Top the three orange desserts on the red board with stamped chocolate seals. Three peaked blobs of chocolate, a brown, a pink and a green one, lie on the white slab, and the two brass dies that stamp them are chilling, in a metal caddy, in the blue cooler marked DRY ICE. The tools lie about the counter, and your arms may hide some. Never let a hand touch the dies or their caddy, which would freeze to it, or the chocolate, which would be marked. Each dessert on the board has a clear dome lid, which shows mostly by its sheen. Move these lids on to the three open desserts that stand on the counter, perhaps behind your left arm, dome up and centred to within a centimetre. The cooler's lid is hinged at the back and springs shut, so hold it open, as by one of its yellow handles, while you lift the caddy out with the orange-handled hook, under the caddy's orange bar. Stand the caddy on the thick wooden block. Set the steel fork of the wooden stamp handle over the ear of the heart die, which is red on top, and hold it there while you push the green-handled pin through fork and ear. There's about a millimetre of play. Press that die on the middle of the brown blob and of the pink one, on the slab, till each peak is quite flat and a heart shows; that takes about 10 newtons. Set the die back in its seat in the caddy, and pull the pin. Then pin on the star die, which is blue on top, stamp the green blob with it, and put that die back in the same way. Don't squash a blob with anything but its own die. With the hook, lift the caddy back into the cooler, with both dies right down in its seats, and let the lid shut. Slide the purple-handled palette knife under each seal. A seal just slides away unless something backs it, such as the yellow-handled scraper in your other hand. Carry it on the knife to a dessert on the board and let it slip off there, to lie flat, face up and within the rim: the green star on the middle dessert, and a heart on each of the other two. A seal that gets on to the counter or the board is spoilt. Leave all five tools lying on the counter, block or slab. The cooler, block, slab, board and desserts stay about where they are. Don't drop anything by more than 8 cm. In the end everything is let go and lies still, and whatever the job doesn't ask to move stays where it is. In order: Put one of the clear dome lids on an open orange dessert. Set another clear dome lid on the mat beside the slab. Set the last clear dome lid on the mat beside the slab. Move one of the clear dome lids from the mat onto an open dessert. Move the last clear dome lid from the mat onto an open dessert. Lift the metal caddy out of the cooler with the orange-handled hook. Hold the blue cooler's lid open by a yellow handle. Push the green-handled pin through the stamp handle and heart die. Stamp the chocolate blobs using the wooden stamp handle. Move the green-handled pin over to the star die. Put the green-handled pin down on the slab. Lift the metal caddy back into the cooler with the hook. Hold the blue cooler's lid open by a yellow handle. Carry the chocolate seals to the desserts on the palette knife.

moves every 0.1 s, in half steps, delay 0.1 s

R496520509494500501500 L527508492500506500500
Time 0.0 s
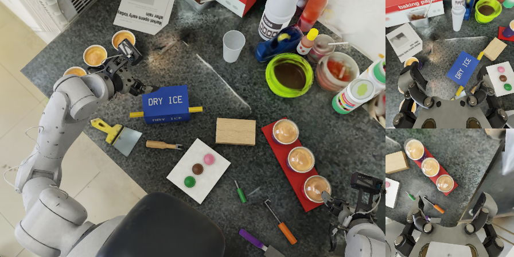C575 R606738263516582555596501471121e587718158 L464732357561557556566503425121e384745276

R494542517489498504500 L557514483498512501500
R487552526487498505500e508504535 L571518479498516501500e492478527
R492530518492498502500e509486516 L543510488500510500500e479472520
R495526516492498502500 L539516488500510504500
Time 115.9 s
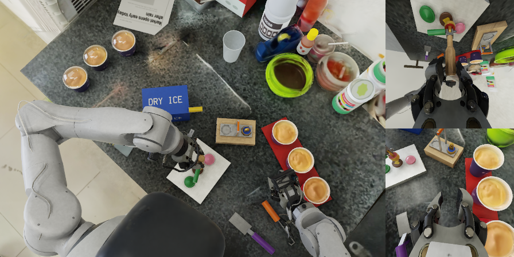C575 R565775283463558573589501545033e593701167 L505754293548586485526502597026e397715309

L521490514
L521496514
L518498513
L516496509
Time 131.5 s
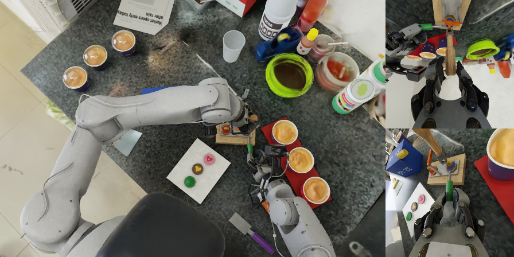C575 R549782303466552578589546508016e591714186 L546751324552586505489501599026e436714312

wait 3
R500498504503500501490 L502502499
R499496510505498502490 L503506501
R499498507 L500506500
hold
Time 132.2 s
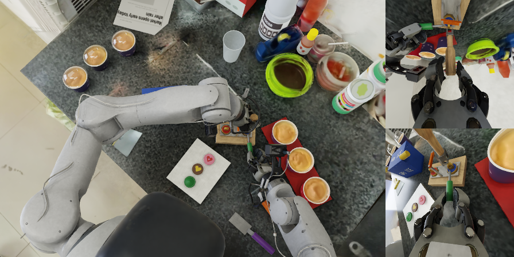C575 R548781304465550579588546510016e591715186 L546751325552585505489501599026e436714312

L501508497
L501514497
L499514498
L499512498
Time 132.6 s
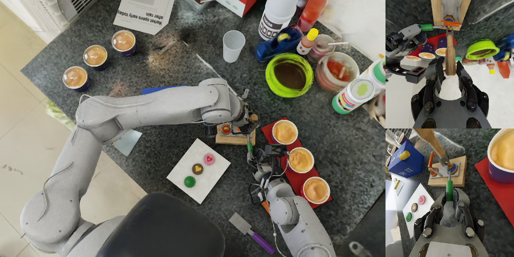C575 R548781304465550579588546510016e591715186 L546753325552585505489501599026e436714311

L500512500
L499514498
L499514498
L499514498
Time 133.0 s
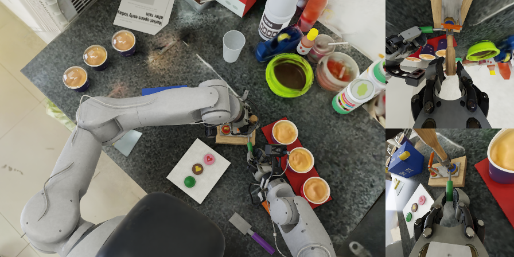C575 R549781305465550579588546510016e591715186 L546755324552585505489501599026e436715311

L500514500
L500510500
L499506498
hold
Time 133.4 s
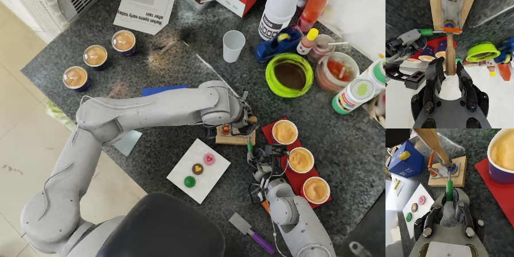C575 R549781305465550579588546510016e591715187 L546756325552585505489501599026e436716311

hold
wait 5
R498500505
R498500508
R497500515
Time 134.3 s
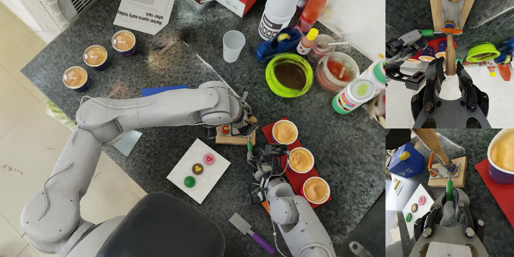C575 R548781305465550579588546510016e591715187 L546757324552585505489501599026e436716311

R496500523
R498500517
R499500514
R500500516
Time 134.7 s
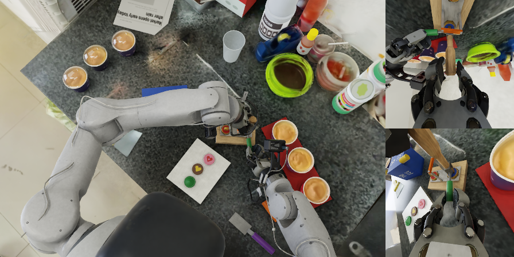C575 R548781309465550579588546510016e590716190 L546757324552585505489501599026e436716311

R498500517
R499498510
R499498507
R500500509
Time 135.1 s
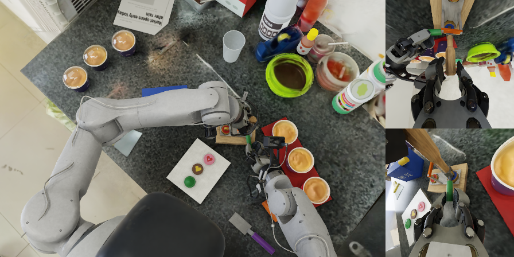C575 R547781311465550579588546510016e590716192 L546757324552585505489501599026e436716311

R500500512
R500498512
R499498510
R499500507
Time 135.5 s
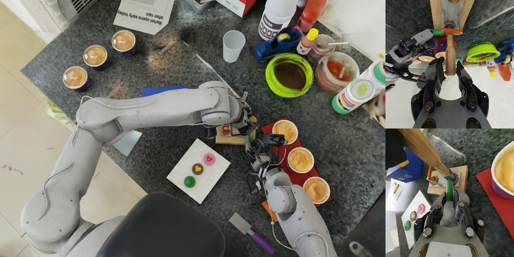C575 R547781313465550579588546510016e589716194 L546757324552585505489501599026e436716311

hold
hold
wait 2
R500498500500500500518
R500498500500500500518
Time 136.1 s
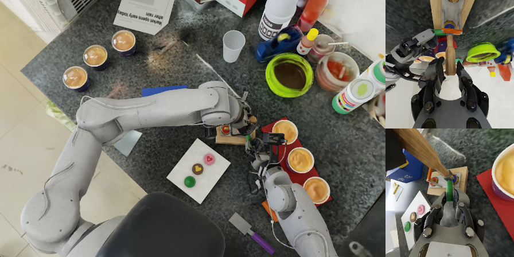C575 R547782314465550579588546510017e589716195 L546757324552585505489501599026e436716311

R500500500500500500515
hold
hold
hold
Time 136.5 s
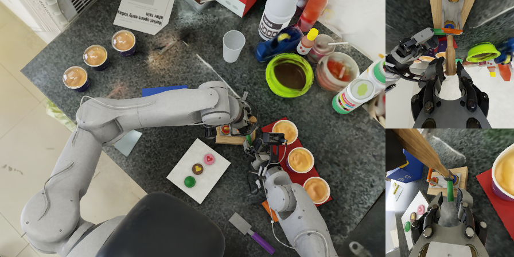C575 R547781314465550579588546510033e589716194 L546757324552585505489501599026e436716311

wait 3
R510486476
R519472455
R533472443501496490500 L500484500
R536480441504490482500 L498470501
R537488443506484478500 L502462495
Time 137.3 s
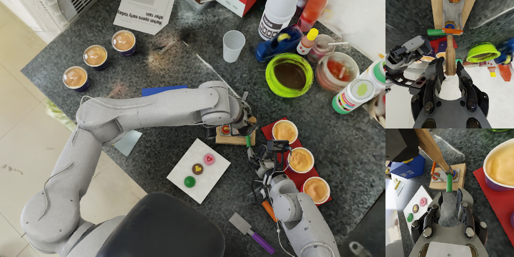C575 R551777305465551579590542513033e591713186 L546756324551586505489501599026e436715311

R537494448507482476500 L503462485501500497490
R535498456505484477500 L500476459
R529498461503486480500 L498490437
R524498469504488482500 L494500435500504500490
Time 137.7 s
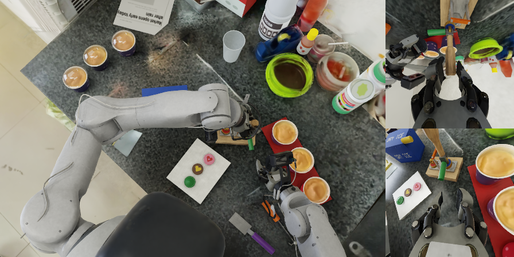C575 R557776296463553576593526527033e593708177 L546750318552585505489501599026e435714312

R522498470505488484500 L471504447500508500490
R522498465505488484500 L448502460500510500490
R523496467505490484500 L442504466500510500490
R524496469505488484500 L442502466500512500490
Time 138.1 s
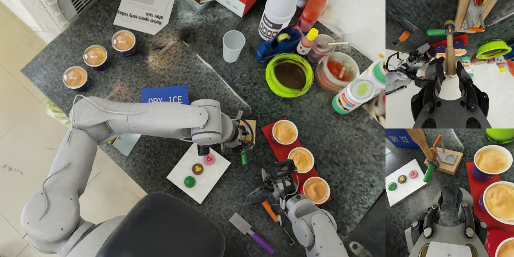C575 R561775289463556574592513537033e593706171 L540750307553585502495501600026e430716312

R523496467504486482500 L440502465500512500490
R526498468504488482500 L440502469500510500490
R514498481502494492500 L439502467500510500490
R506498494 L438502466500512500490
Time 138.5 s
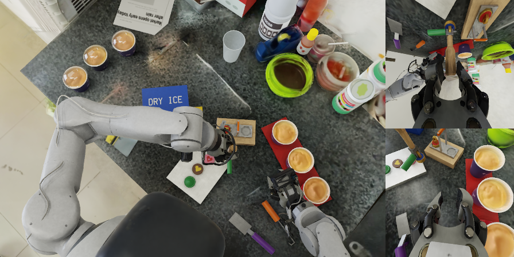C575 R565775283463558573589501545033e592704166 L528751299553585497504501600026e419717312

L441502468500512500490
L441500468502510499490
L440500465502510499490
L442502466500512500490
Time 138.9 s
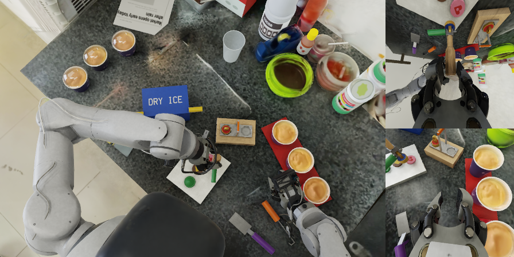C575 R566775283463558573589500545033e592704166 L515751291552585492513501599026e407717311

L444502469500510500490
L448500472500508500490
L454500475500508500490
L463500482500506500490
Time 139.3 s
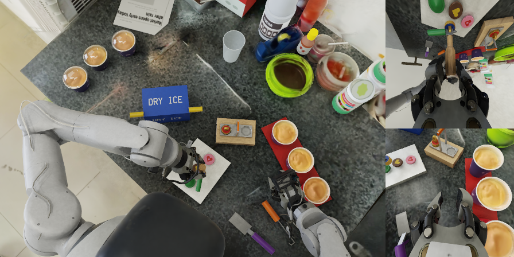C575 R566775283463558573589501545033e592704166 L504751284551585488521501598026e397715308

L478502489
L484506493500502500490
L484508493500504500490
L483510494
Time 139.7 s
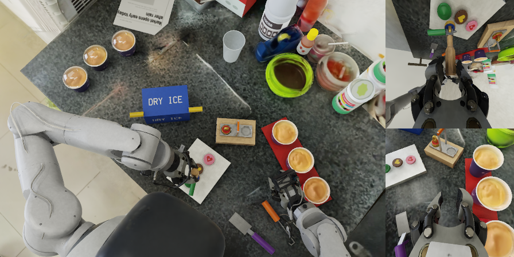C575 R566775283463558573589501545033e592704166 L500752281551585486524501597026e392714307

L486508496
L489508497502502499490
L491506496
L489506497
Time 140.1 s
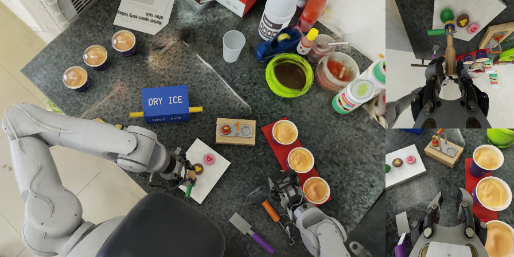C575 R566775283463558573589501545033e592704166 L497753280551585486526501597026e389713306

L489506497
L491508496500502500490e491508491
L495506498e496510493
hold
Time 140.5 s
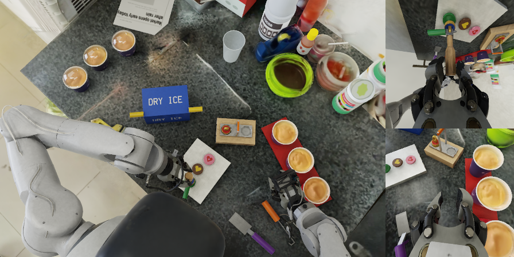C575 R566775283463558573589501545033e592704166 L496754279551585485527501596026e387713304

hold
hold
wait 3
L500506500
L502512499
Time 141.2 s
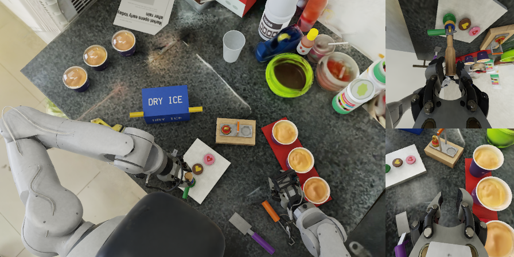C575 R566775283463558573589501545033e592704166 L495754279551585485527501596026e386714304

L501510497
L501510497
L502512499499500503490
L499512498
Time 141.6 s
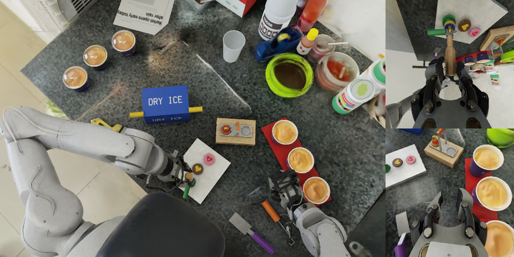C575 R566775283463558573589501545033e592704166 L496756279551585485527501596026e386715304

L500510500
L500514500
L499516498
L496514497
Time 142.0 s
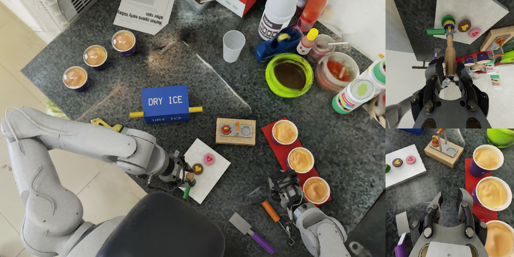C575 R566775283463558573589501545033e592704166 L496757279551585486527500596026e387715304

L495510498
L496508497
L496506497
L497506499
L497506499
L497506499
L497506499
L497504499
L497504499
L497504499
L497504499
L497504499
L497504499
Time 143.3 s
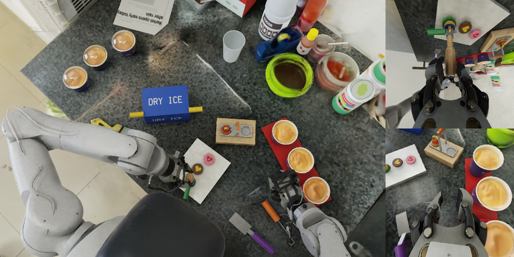C575 R566775283463558573589501545033e592704166 L496758279550585485527501596026e387716304

L497504499
hold
hold
hold
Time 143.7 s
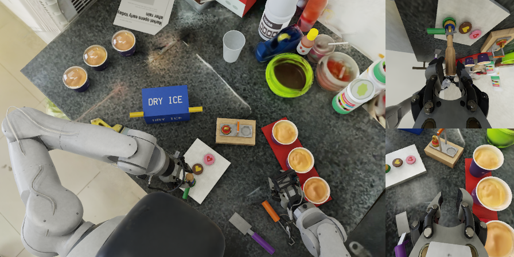C575 R566775283463558573589501545033e592704166 L496759279550585485527501596026e388716304

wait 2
L497478499
L497456499
L529450520504496498490
L557460537504494495490
L547474527
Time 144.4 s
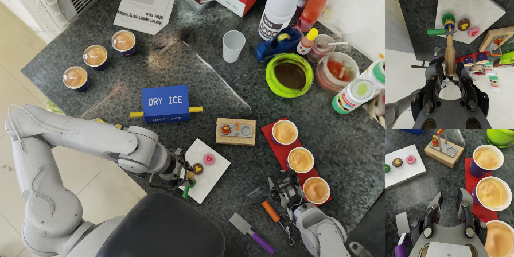C575 R566775283463558573589501545033e592704166 L498753281548586486525502597026e391715306

L545486528501496497490
L558490534502494499490
L565490540501494497490
L565490540501494497490
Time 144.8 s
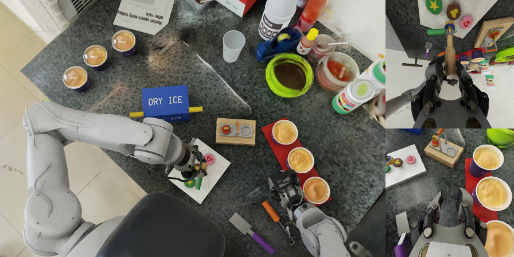C575 R566775283463558573589501545033e592704166 L508752287549586488521502598026e401718309

L564490542501492497490
L562488539503494496490
L562490539503494496490
L565490540501494497490
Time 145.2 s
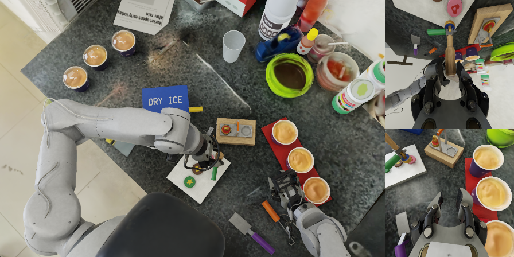C575 R566775283463558573589501545033e592704166 L520752295550586490516502599026e413719311

L564488538501494497490
R490500510499508507500 L565488540501492497490
R480500522497518515500 L565488540501492497490e556482506
R472502524495516516500 L564488538501494497490e555480504
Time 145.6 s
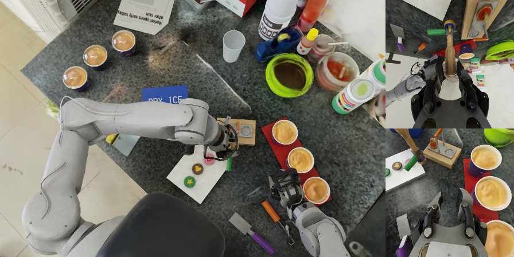C575 R565774285465557574591504540033e592704166 L532752303551586493511502599026e424718312

R469502526495516516500 L559488545502496499490
R468502529496520518500 L557488551501494497490
R470502524497514515500 L547488545501494497490
R467500527496516518500 L529490548
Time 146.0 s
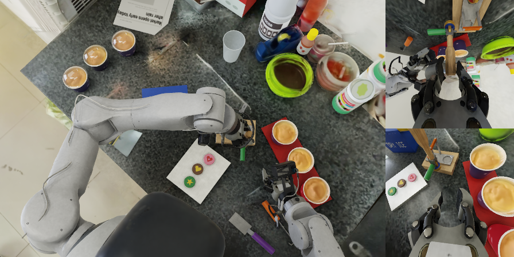C575 R560775290468555577595517527033e593706171 L543752312550586495507502600026e433715312

R467500532495522521500 L516490555
R469500522497514515500 L509488545
R470502521499512514500 L510494526
R475500525497516515500 L511500519
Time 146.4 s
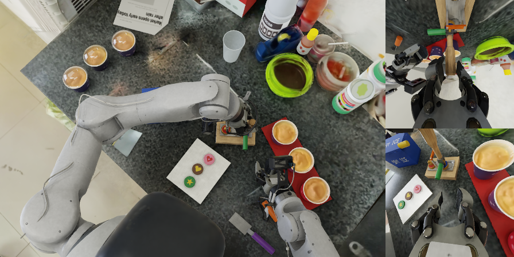C575 R556775295472553580595529513033e593709175 L545753321550586495506502600026e436713312

R470500524497514515500 L508504518
R481498515500508509500 L505500509
R483500511499506507500 L505494502
R486502512498508508500 L506492499
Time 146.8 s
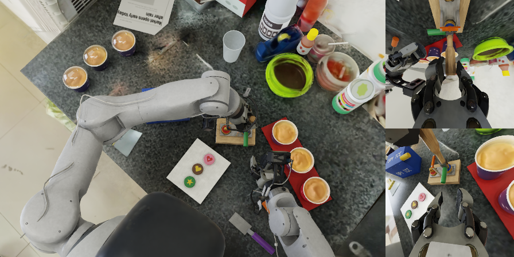C575 R552775299476552582593537504033e592711179 L545755324550586496506502600026e437714311

R483500514498506508500 L506490499
R485500510499506507500 L506490499
R490498510499506507500 L506490499
R489500508498506505500 L504492500
